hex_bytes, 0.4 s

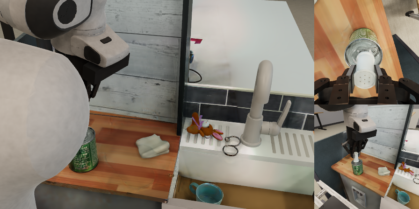R -162 371 546, -18 98 8, -53 -3 -85, 24. Camera 639, 0 54 84, 100 0 0

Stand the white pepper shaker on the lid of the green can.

8127F984B7F47F480AFFA
